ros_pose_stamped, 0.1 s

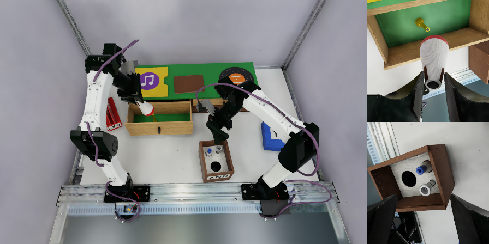R 199 -91 184, -22 52 -82, 90 -21 -38, 78. L 324 231 269, 26 -35 -90, -11 -94 33, 30. Camera -178 35 956, 50 1 -87, -1 -100 -2
right_pose: {position: {x: 0.1993, y: -0.0905, z: 0.1842}, orientation: {x: -0.775, y: -0.558, z: -0.066, w: 0.290}}
right_gripper: {position: 0.0779}
left_pose: {position: {x: 0.3241, y: 0.2306, z: 0.2693}, orientation: {x: 0.975, y: -0.029, z: 0.138, w: 0.174}}
left_gripper: {position: 0.0299}

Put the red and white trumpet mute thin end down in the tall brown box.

right_pose: {position: {x: 0.2092, y: -0.0772, z: 0.2065}, orientation: {x: -0.788, y: -0.463, z: -0.069, w: 0.400}}
right_gripper: {position: 0.0783}
left_pose: {position: {x: 0.3227, y: 0.1900, z: 0.2980}, orientation: {x: 0.937, y: -0.015, z: 0.150, w: 0.315}}
left_gripper: {position: 0.0003}
